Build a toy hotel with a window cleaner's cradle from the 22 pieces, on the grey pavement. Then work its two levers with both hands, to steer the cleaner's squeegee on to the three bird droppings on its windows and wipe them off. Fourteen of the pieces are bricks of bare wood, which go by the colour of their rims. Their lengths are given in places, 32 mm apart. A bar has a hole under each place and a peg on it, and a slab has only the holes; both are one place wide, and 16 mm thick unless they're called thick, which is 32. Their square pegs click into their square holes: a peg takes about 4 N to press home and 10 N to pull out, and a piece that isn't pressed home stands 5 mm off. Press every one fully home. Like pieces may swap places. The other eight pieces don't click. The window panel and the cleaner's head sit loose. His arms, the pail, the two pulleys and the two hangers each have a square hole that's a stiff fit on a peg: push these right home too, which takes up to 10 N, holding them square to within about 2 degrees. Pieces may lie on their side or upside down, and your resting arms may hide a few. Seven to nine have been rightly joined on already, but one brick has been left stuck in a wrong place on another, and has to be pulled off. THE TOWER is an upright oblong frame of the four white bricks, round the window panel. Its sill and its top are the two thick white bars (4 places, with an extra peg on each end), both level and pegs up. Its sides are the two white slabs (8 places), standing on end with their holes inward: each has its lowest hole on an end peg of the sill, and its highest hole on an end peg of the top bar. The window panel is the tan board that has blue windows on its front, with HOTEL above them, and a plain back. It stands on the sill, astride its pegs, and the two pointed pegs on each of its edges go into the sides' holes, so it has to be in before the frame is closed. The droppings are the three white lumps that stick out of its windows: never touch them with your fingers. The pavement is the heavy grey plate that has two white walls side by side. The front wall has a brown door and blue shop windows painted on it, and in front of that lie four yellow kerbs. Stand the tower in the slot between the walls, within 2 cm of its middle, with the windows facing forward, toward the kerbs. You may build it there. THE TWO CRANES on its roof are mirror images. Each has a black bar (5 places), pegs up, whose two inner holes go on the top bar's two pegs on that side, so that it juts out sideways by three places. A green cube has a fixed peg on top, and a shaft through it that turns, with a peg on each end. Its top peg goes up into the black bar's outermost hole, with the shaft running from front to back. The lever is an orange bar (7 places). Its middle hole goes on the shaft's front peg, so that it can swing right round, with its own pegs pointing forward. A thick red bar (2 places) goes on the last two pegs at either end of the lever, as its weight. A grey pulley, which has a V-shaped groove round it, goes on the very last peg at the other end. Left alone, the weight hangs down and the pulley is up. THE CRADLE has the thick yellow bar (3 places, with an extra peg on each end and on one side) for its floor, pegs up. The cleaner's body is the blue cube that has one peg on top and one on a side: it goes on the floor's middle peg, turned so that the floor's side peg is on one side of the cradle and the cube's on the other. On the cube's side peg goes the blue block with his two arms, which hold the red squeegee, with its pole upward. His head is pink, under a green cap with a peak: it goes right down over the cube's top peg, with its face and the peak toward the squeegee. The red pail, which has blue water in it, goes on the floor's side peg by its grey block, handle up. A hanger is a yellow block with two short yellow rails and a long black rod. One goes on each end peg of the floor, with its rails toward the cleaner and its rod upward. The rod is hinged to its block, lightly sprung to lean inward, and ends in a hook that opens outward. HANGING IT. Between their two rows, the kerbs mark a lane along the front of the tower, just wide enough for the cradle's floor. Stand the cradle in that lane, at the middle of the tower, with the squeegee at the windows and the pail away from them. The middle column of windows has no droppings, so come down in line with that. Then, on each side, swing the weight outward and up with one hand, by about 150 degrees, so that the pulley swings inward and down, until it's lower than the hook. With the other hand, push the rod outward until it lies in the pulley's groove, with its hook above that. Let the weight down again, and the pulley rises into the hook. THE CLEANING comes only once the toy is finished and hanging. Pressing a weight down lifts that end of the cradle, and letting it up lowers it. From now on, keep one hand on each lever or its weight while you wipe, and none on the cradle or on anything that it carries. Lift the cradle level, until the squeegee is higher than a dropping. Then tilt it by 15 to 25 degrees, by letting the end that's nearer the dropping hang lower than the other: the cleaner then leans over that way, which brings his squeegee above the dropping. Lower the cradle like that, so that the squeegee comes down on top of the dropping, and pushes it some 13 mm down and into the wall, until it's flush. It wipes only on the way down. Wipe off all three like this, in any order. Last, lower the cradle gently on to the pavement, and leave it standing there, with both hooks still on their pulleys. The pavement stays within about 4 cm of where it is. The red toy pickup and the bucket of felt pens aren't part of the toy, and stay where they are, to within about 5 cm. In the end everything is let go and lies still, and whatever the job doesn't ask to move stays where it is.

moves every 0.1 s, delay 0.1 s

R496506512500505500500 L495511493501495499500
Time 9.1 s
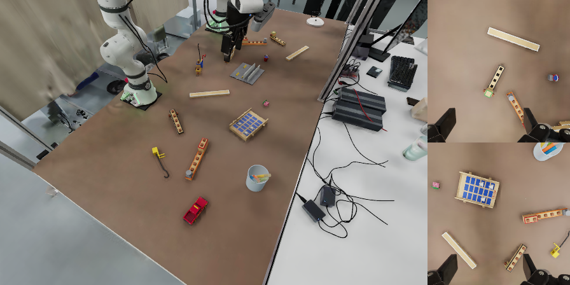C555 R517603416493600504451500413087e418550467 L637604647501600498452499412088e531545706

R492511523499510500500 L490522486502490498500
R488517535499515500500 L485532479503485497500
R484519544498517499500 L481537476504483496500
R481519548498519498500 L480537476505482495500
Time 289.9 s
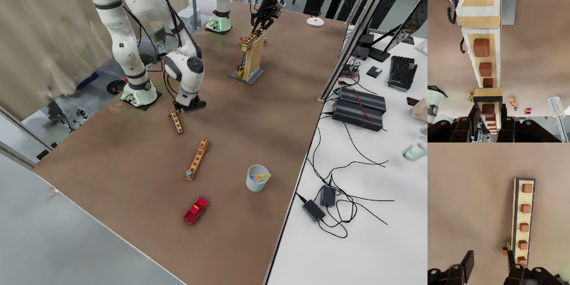C555 R456694437472593524413486453049e407546471 L557638535460570441583500444031e541556679

R497506465510502498500 L497500498
R498505468510502498500 L498500499
R500505469510502498500
R501504471510502497500
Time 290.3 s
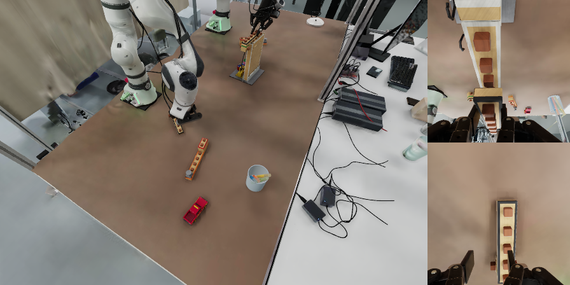C555 R452697424475591532410491456049e419550471 L555638534460570441583500444031e541556679

R504503479509501497500e528516487 L501502502
R506503485508501497500 L501502502
R508502489508500497500 L500502502
R510500492507500496500 L500501502
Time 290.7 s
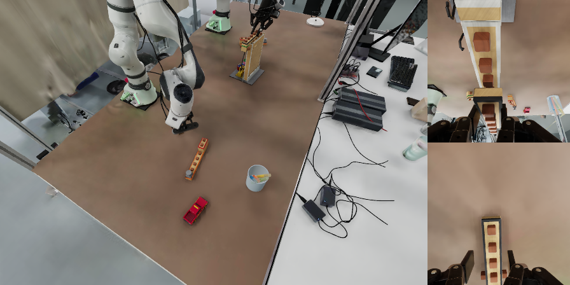C555 R450699417476590537410493458049e426554468 L556638534460570440583500445031e541556678

R510500493507500496500
R511499494507501496500
R511499495507501496500
R511499495506501496500
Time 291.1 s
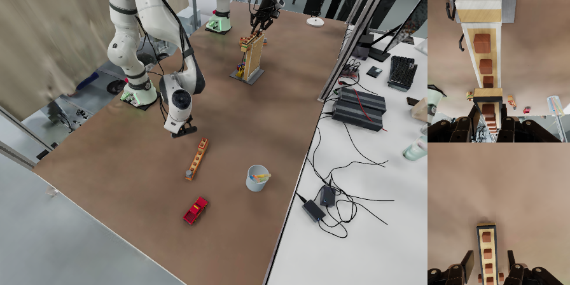C555 R449700414476589539409494459049e429556466 L556638534460570441583500445031e541556678

R511499496506500495500
R512499499506500495500
R512498502505500496500
R513497503505500496500
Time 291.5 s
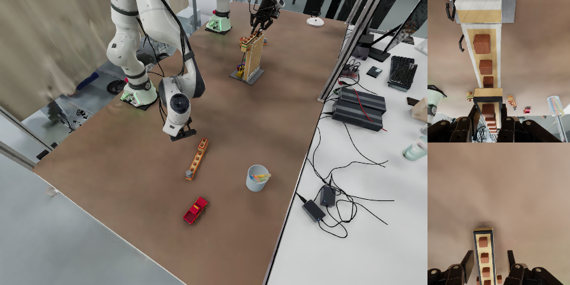C555 R448700412477588540409494460049e431557465 L556638534460570441583500444031e541556678

R513496504505499496500
R514496505505499496500
R513496504505500495500
R511497503503500496500
